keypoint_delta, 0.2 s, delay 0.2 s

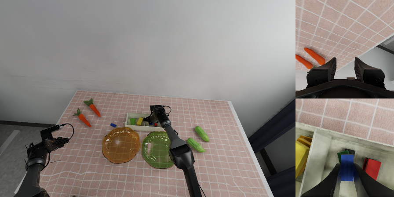R 50 863 577, -16 93 32, 97 9 20, 18. L -489 761 355, -25 82 51, -90 1 -45, 36. Camera 903, 2 73 68, 100 -3 0

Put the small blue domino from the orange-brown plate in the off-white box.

R502495501485498497510502503 L500500500496500498504500502
